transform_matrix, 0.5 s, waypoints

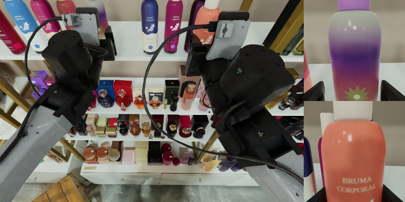R 387 -138 421, 98 10 15, 10 -100 0, 45. L 477 135 390, 99 3 13, 3 -100 -1, 61. Camera 43 -21 616, 62 0 -78, 1 -100 0
right matrix: -0.148 0.097 0.984 0.387 -0.012 -0.995 0.097 -0.138 0.989 0.003 0.149 0.421; gripper: 0.045
left matrix: -0.125 0.034 0.992 0.477 -0.013 -0.999 0.033 0.135 0.992 -0.009 0.126 0.390; gripper: 0.061

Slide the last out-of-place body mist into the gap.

right matrix: -0.137 0.007 0.991 0.390 0.016 -1.000 0.009 -0.016 0.990 0.017 0.137 0.421; gripper: 0.035
left matrix: -0.137 0.023 0.990 0.388 -0.008 -1.000 0.022 0.169 0.991 -0.005 0.137 0.402; gripper: 0.083
